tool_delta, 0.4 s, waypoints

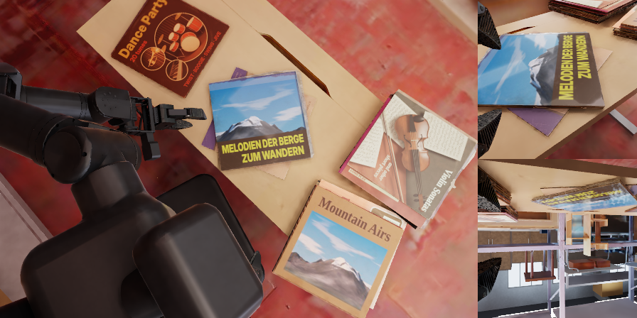R 61 1091 -106, 41 0 91, -1 -100 0, 60. L -122 1113 301, 73 67 11, -67 74 -10, 76. Camera 1232, 0 99 16, 100 0 0

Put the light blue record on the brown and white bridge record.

done
